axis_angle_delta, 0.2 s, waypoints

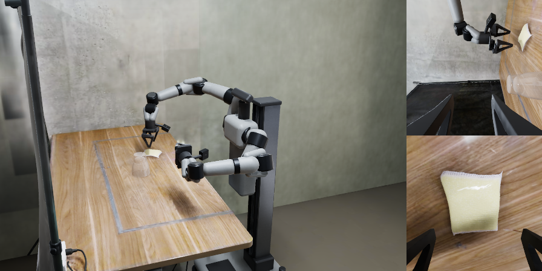R 452 -294 79, 0 0 -100, 47 88 0, 89. L 428 150 208, 0 -100 7, -1 -7 -100, 40. Base. Camera 890 1671 849, -33 -88 -34, -93 36 0

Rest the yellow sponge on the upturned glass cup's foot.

right position: 0.0 -0.2 -1.6; rotation: -0.04 -0.21 0.98 1.4; gripper: 9.0
left position: 0.0 0.0 0.0; rotation: -0.81 -0.36 0.46 0.1; gripper: 4.0
base: 0.0 0.0 0.0
